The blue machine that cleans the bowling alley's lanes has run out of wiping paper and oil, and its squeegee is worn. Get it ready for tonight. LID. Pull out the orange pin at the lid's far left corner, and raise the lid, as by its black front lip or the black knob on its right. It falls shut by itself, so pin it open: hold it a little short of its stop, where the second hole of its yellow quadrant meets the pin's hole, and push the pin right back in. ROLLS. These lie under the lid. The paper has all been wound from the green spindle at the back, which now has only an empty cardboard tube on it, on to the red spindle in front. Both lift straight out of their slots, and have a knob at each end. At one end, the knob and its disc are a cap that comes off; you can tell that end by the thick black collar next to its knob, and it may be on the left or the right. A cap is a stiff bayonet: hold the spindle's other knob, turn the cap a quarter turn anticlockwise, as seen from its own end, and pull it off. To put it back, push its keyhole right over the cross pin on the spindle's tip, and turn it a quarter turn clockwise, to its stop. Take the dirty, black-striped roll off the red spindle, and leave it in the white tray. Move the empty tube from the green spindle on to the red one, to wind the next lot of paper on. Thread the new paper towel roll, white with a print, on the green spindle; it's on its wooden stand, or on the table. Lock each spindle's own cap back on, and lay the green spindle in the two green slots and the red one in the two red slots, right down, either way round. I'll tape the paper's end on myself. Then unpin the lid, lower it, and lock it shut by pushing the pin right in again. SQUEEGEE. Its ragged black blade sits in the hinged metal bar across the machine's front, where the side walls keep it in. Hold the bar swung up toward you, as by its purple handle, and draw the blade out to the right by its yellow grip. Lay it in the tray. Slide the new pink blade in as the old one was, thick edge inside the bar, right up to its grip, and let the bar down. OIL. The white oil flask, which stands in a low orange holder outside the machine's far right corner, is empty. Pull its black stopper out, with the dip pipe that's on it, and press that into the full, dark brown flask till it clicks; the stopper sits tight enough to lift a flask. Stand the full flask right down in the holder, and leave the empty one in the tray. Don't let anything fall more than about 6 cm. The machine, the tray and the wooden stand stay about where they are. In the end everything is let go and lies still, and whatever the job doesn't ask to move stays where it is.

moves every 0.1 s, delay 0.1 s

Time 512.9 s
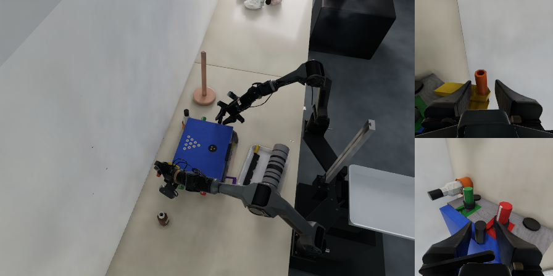C558 R516786458434574485575564482039 L449777386434557550442420515040

R508489501 L509494487
R516481503 L519485484499500500500
R520471505502497503500 L530476484495506502523
R520466508505495505500 L535470486491510504523
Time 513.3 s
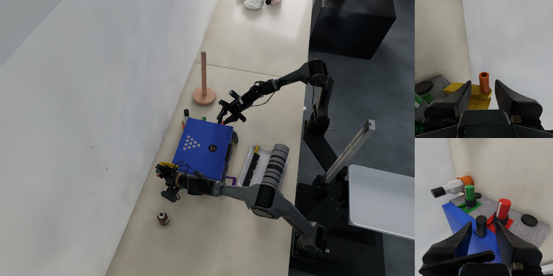C558 R519781458433573485575564483039 L454774381435558549442421517050

R513468510509492507500 L537472491488515505512
R506470510512491509500 L538477496486518505500
R501475509514490509500 L539483499484520505500
R499477508515490510500 L540486499484521505500
